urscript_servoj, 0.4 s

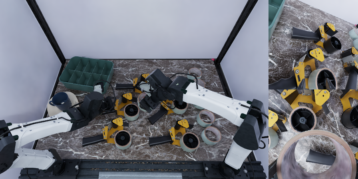R joints 55 105 94 -48 -1 -1, 282 -29 181, 28 42 -86, 80 -60 -2, 87. L joints -47 78 41 3 -14 -44, 304 148 153, 74 -41 -54, -12 -86 49, 30. Camera -121 12 860, 57 3 -82, 2 -100 -2
servoj([0.9515, 1.8382, 1.6343, -0.8425, -0.0233, -0.0129]) # right
rq_move(21) # right
servoj([-0.8255, 1.3559, 0.7078, 0.0564, -0.2439, -0.7681]) # left
rq_move(173) # left

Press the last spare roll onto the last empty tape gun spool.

rq_move(71) # right
servoj([-0.8041, 1.3333, 0.7601, -0.2622, -0.4358, -0.4814]) # left
rq_move(175) # left
